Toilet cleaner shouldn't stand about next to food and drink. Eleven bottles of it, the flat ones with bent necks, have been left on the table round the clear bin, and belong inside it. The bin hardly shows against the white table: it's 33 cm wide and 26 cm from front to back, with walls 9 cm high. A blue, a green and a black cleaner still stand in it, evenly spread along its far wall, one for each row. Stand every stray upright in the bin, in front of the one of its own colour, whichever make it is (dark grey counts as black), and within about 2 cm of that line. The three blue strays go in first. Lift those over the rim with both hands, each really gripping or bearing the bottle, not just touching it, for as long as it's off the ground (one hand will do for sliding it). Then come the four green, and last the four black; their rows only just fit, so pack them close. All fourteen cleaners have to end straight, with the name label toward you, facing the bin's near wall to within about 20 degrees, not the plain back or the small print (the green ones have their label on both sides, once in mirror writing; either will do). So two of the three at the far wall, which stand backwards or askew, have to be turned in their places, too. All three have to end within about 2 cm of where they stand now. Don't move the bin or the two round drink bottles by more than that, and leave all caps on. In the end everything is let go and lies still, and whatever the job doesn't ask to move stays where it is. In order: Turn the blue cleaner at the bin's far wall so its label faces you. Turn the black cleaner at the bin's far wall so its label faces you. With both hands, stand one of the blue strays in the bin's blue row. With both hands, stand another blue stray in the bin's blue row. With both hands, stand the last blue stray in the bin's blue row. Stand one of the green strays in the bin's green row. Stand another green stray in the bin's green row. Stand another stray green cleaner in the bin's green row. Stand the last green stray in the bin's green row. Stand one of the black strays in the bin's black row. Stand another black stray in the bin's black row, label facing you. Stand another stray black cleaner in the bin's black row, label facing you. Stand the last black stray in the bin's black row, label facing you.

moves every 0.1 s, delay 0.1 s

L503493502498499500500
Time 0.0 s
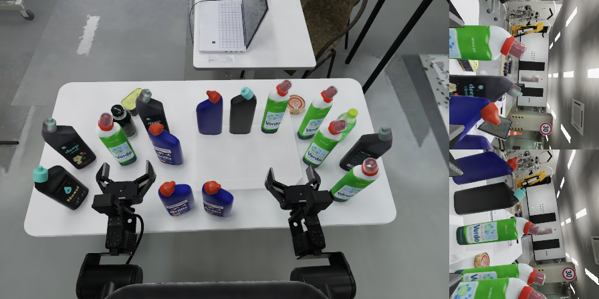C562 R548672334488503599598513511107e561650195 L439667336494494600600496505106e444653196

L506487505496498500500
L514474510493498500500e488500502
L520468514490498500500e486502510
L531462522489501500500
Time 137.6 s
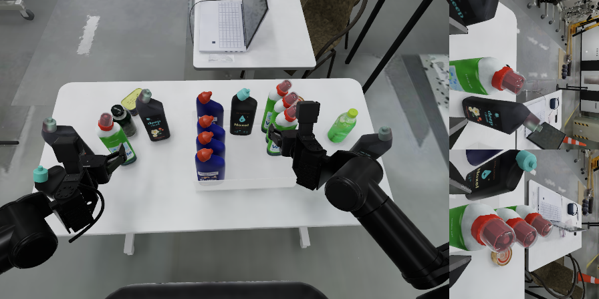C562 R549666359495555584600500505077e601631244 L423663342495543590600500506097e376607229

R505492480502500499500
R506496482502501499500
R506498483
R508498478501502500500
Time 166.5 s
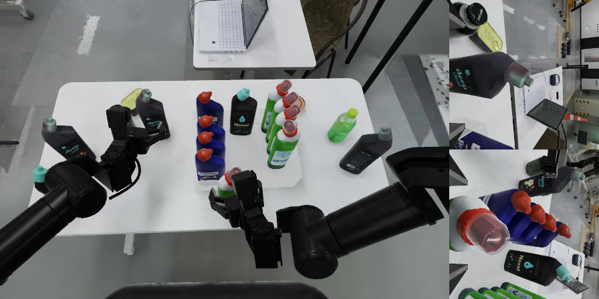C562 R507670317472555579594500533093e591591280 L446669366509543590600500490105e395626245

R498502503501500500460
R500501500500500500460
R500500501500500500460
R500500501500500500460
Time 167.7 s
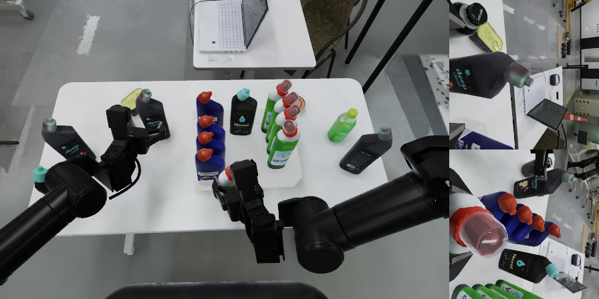C562 R507659317473556578594499533065e593583280 L446669366509542590600500490105e395626245

R498458505
R499474504
R498486503
R499494502
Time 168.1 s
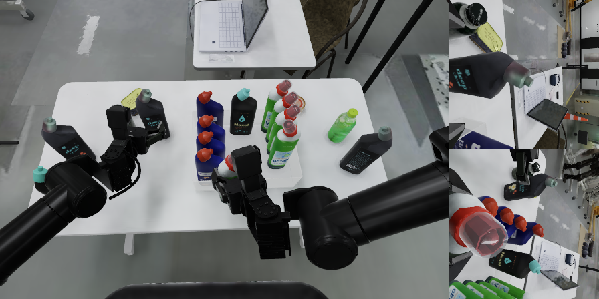C562 R507648318473555579594499533065e596575279 L446669366509542590600500490105e395626245

R499495502
R499495502
R499495502
R498496501
R499497501
R499498501
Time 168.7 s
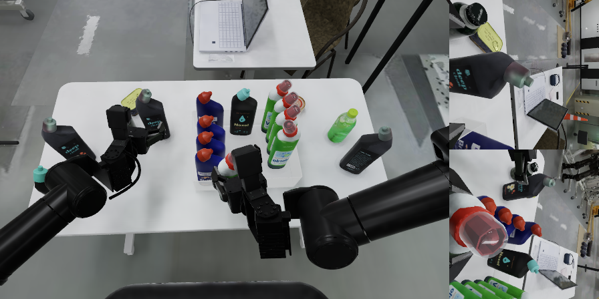C562 R507647318472555579594499533065e596575279 L446669366509542590600500490105e395626245

hold
hold
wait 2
R509498503500502500490
R518496507500503500490
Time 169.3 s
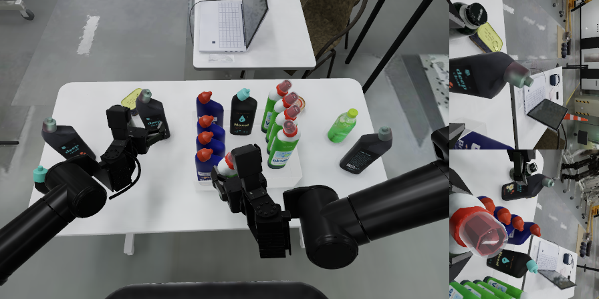C562 R507646319472554579594500533065e597574278 L446669366509542590600500490105e395626245

R528496511500505500490
R535495513500507500490
R533495512499506500490
R533494512499506499490
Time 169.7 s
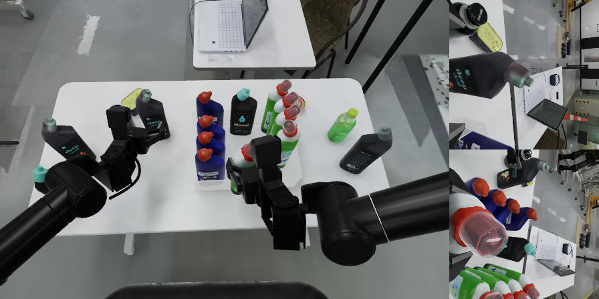C562 R517644323477554581596500527065e604572273 L446669366509542590600500490105e395626245

R534493513500506499490
R536493514501507500490
R524496509500505500490
R525497509500505500490
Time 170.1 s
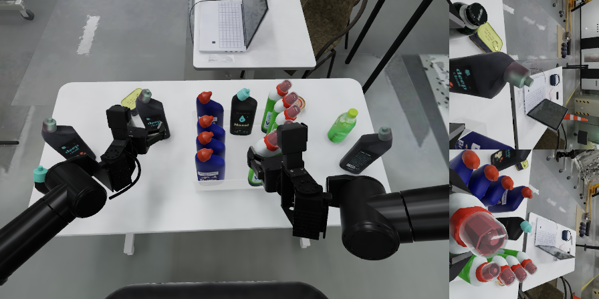C562 R529642328484554582598500519065e611570266 L446669366509542590600500490105e395626245

R530495511500505500490
R538494514500507499490
R524495510500505499490
R523496510500504500490
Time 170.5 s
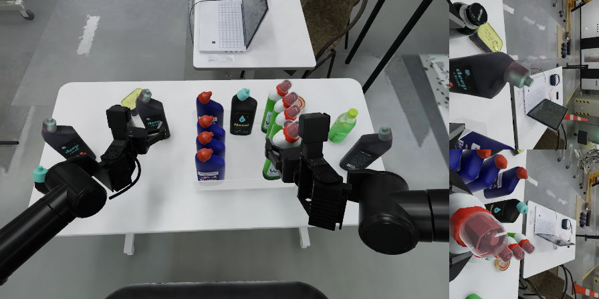C562 R539639333489554583599500513065e616569259 L446669366509542590600500490105e395626245

R529497512500505500490
R527497511500506500490
R516503512500503500490
R511508514500502500490
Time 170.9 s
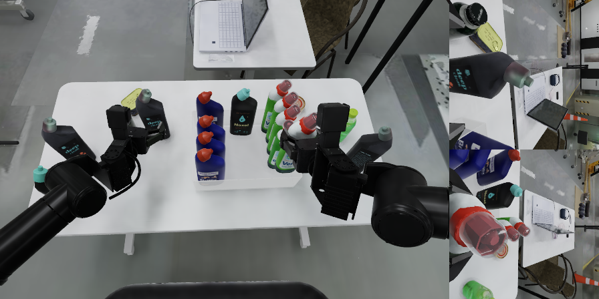C562 R548638337494554584600500507065e619569255 L446669366509542590600500490105e395626245

R509515513
R503519509
R500527504
R500533501
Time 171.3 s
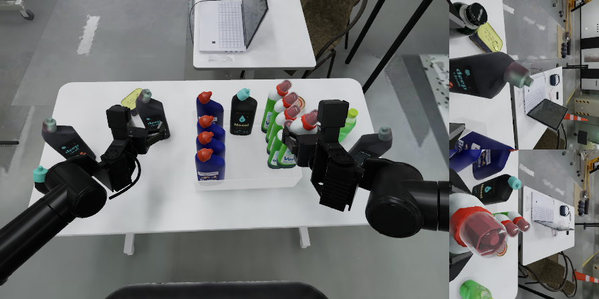C562 R550643342495553584600500506065e617570258 L446669366509542590600500490105e395626245

R500539497
R501541496
R501538496
R501534496
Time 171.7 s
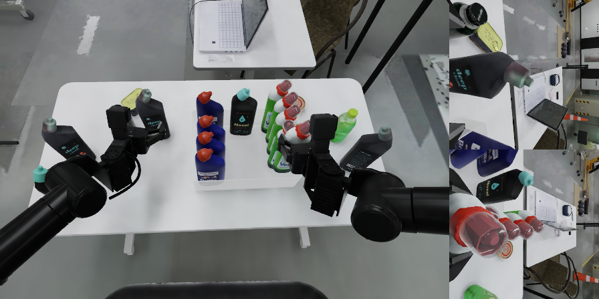C562 R550655343495553585600501505065e614576263 L446669366509542590600500490105e395626245

R500527497
R500523498
R500518499
R501515499
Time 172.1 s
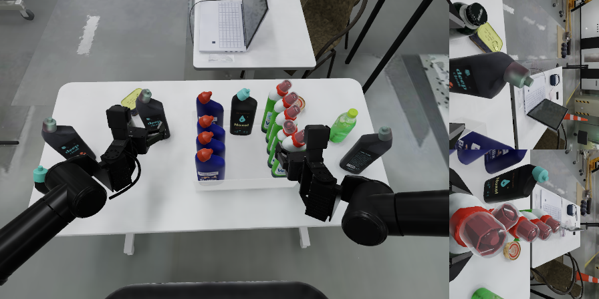C562 R550664342495554584600500505065e611580266 L446669366509542590600500490105e395626245

R500511499
R500510500
R500509500
R500509500
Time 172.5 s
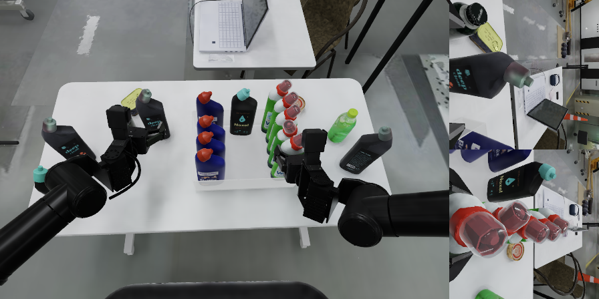C562 R550668343495554584600500506065e610583268 L446669366509542590600500490105e395626245

R500509500
R500508500
R500505499
R500502499
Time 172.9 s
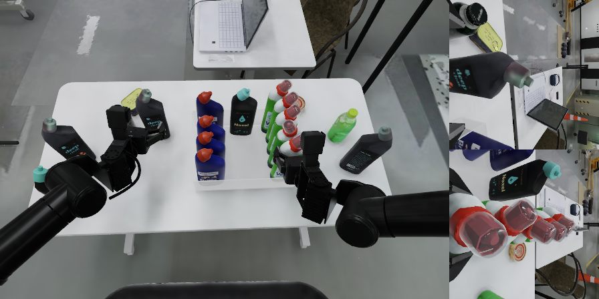C562 R550671343495554584600500506065e609584268 L446669366509542590600500490105e395626245

R500501500499500500514
R500501500499500500513
R500501499500500500511
R502505497
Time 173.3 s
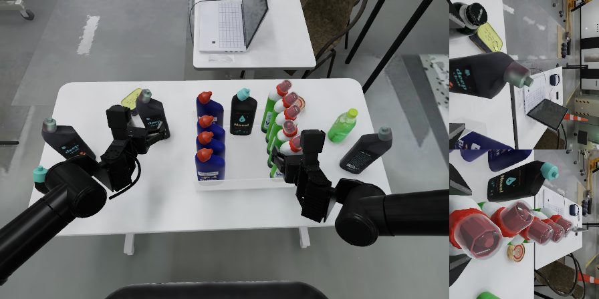C562 R550670343495553584600501506075e609584268 L446669366509542590600500490105e395626245

R502506497
R502504498
R501502498
hold
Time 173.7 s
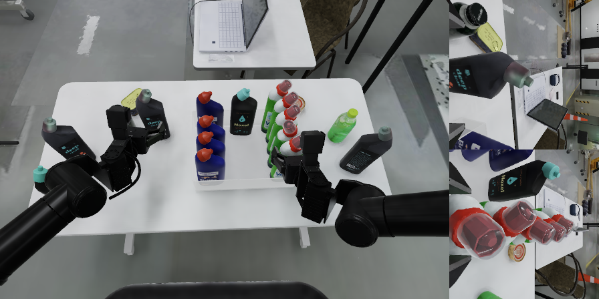C562 R550671343495554584600500506076e609584268 L446669366509542590600500490105e395627245

hold
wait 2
R500493488 L501505511
R501485477 L502510522
R502484477 L503514529500501500500
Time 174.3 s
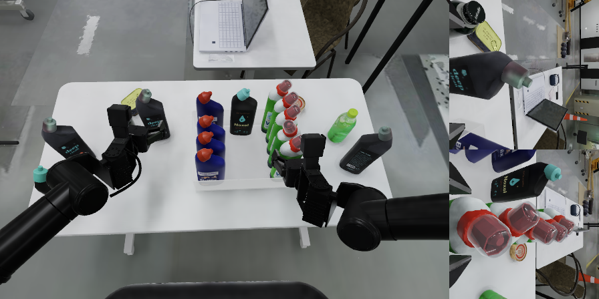C562 R550669339495554584600500506076e610584267 L446670369509542590600500490105e397627247

R503485483 L504515532
R507489486 L503513527
R511491488500502500500 L503510521
R515495490500504500500 L501506511500501500460
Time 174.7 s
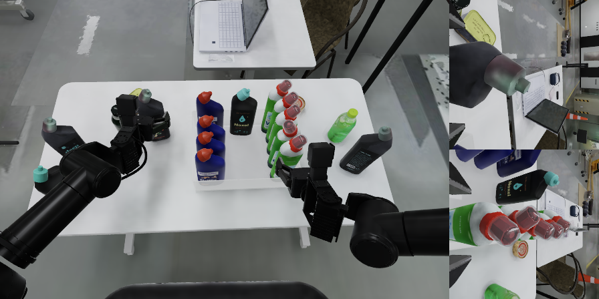C562 R552665332495555584600500506076e615581261 L448675380510542590599500489105e405629254

R516497493501503500500 L500503503500501500460
R526499494501506500500 L499496500500500500460
R534499494500508500500 L499490499499500500460
R527499496500506500500 L499489500500500500460
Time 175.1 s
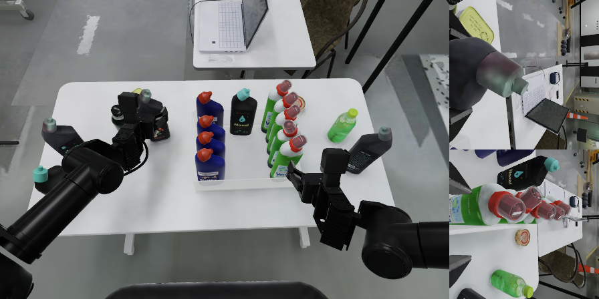C562 R560664328501554584600500499076e619581256 L448675381511543590599500489078e407629256

R528499501501507500527 L499480503501500500460
R533500505501509500527 L499473503
R536501506500511500519 L499468505
R528500507500508500506 L499466504
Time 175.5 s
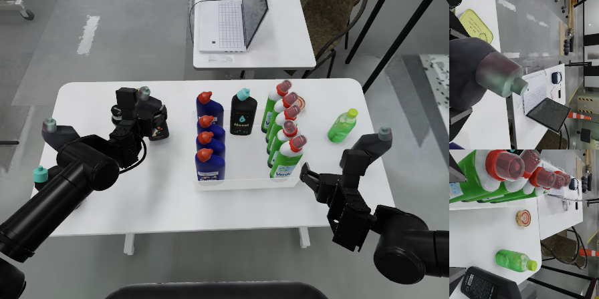C562 R572665328510555583599500488101e623581250 L448670381511544589599500488078e404627256

R520498508501506500500 L499467503
R515498508501505500500 L499468504e496496501
R511498507501504500500 L499473504e498498501
R507499504 L499482503
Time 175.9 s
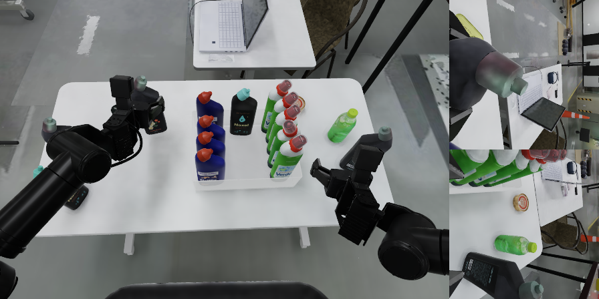C562 R580665331517555582598500480104e624581248 L448661381510544589599500488078e402624256

R505499503 L500487502
R506499503500501500500 L499485502
R506499504500502500500 L499482503
R505498505 L499483503
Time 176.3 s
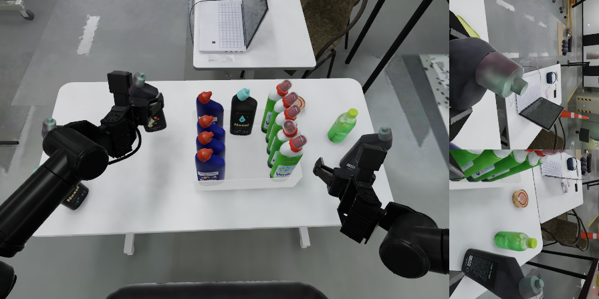C562 R582666331519555581598500478104e624581248 L448657381511544589599500488078e401624256

R505497505501502500500 L499485503
R505498504 L499485503
R504498504 L499484503
R503499503 L499487502
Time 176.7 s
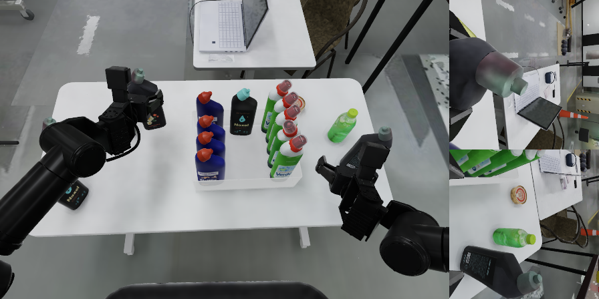C562 R584666332520555581597500476104e624581248 L448654381511544589599500488078e401623257

R502498502 L498490502
R501498502 L499493502
R501498502 L499493502
R500498502 L499493502
R500498502 L499493502
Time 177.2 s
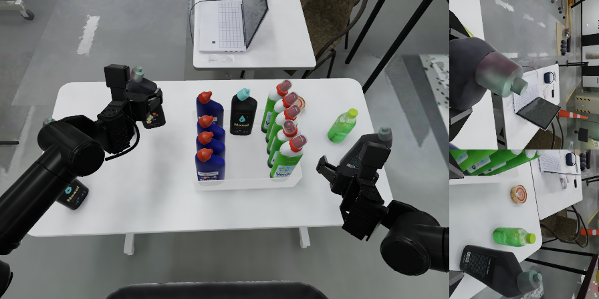C562 R585666332520555581597500476104e624581247 L448653381511544589599500488078e401622257

R500498502 L499495502
R500499502 L499497502
R500499501 L500498501
hold
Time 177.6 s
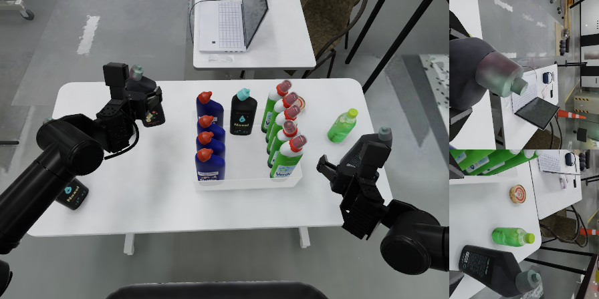C562 R585666333520554581597500476104e624581247 L448652381511543590599500488078e400622257

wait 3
R514501505500505500500 L505493499
R529503510500509500500 L510487498
R526503509500508499500 L511487499
R526503507500507499500 L515482498500502500490
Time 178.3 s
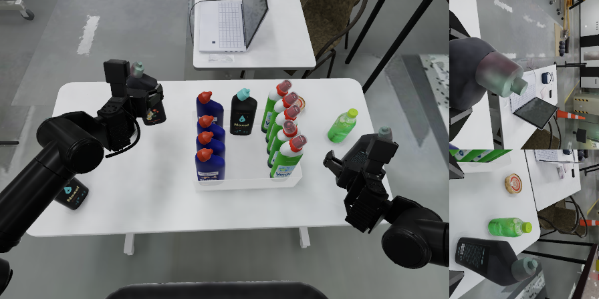C562 R591666335527554580595500468104e624581248 L450648381510543590599500489078e401621258

R531504508500508500500 L519476496
R534504508500508500500 L522471496
R526503504500506500500 L524472496501502500490
R520503502500504500500 L525473495
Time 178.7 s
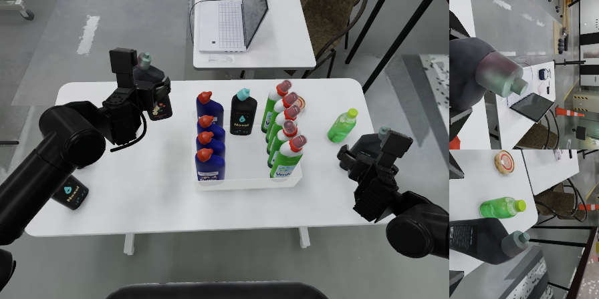C562 R603667339535554577591500459104e624581247 L456640380511543590599500487078e402620261

R518503501500503500500 L527471496501502500490
R512502500 L517481498
R505502499 L518484497
R501502500 L523483495499501500490
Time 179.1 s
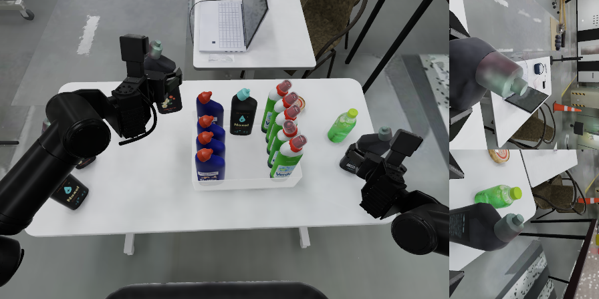C562 R608667340537554576590500455104e624582246 L464630379512542590599500486078e406618265

R501502500 L533475494500503499490
L520483497
L521487497
L527488495499501501490
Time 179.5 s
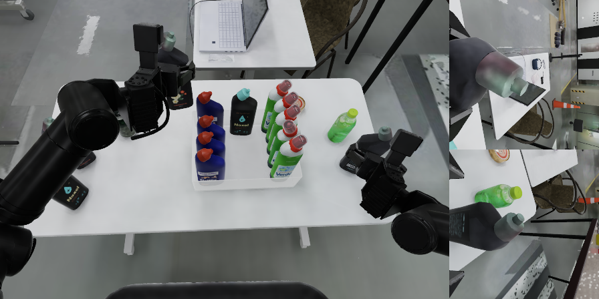C562 R608668340537554575589500455104e624582247 L473623378514542590599500485078e410617269

L537484493500503500490
L522491496e517503506
L523496496e519504505
L529497495499501500490
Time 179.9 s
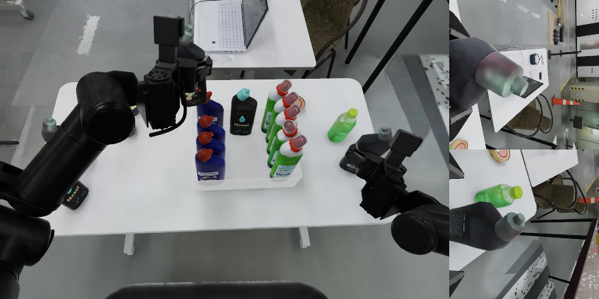C562 R608668340537554575589500455104e624582247 L484618376515542590599500483078e417616273

L528497495
L520500496
L516502498
L526505495499502501490
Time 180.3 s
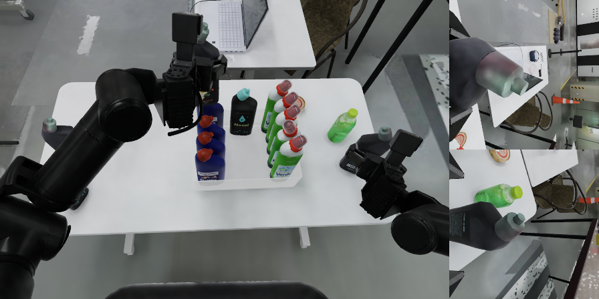C562 R608668340537554575589500455104e624582247 L493616375516542589598500482078e424617275

L532506494
L534513494500502500490
L534519494
L531524493499503501490
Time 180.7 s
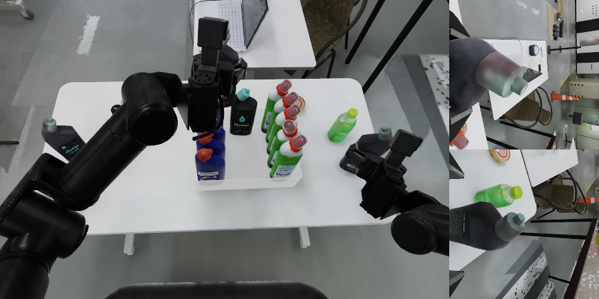C562 R608668340537554575589500455104e624582247 L504618374518541589598499481078e431617276

L528530492499503501490e508503500
L522533494499503501490e505504498
L520537495499503502490
L512524497
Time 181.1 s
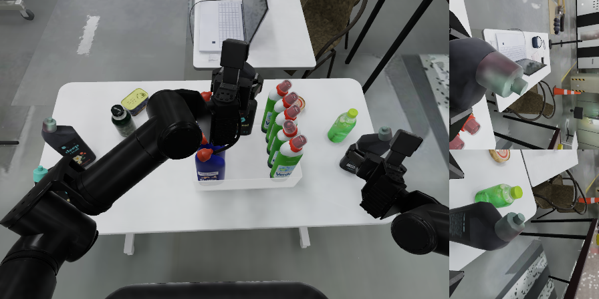C562 R608668340537554575589500455104e624582247 L514628373521541589597500477078e435619276

L512527494498502501490
L511532496499502500490e501505497
L512542494499503501490e501507495
L507529495
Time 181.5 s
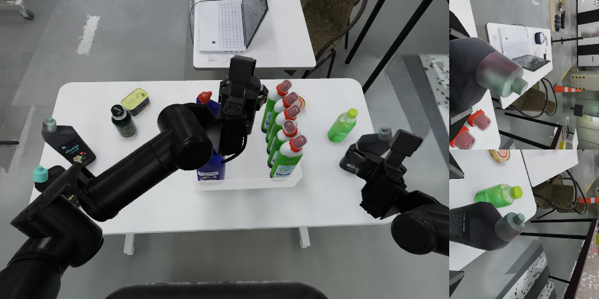C562 R608668340537554575589500455104e624582247 L519638372523541588597499475078e437622274

L504528497
L507533497500502500490
L509543494498503501490
L508543496498503501490
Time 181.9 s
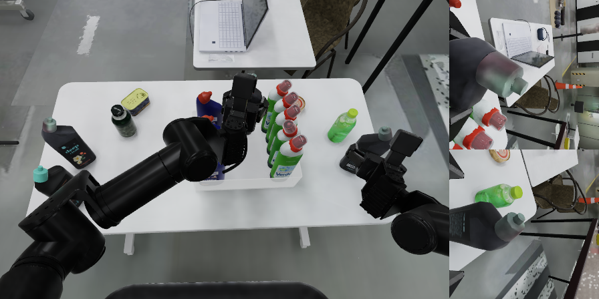C562 R608668340537554575589500455104e624582247 L521650372525541588596500473078e438625272

L507540499
L504527498
L503524500e506499501
L503522505e508498502
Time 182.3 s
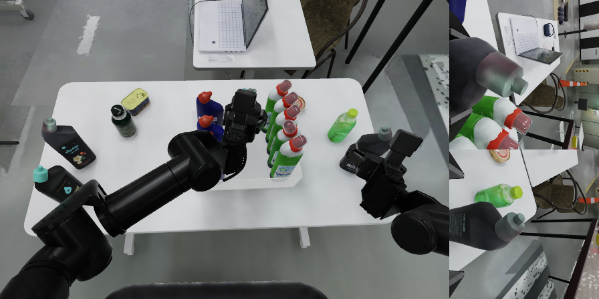C562 R608668340537554575589500455104e624582247 L522662372526542587596499471078e441627271

L502523505
L502518504
L503516502
L501515501
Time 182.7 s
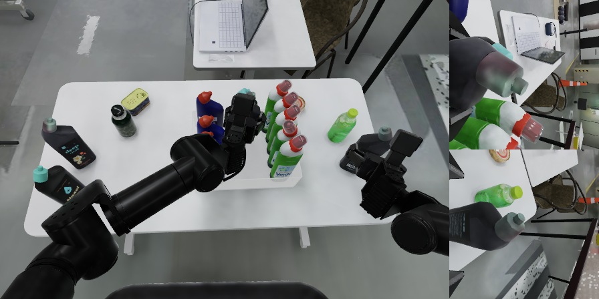C562 R608668340537554575589500455104e624582247 L522669375527542587596499471078e444627271

L502512500
L502511499
L503511498
L502512497e502497502
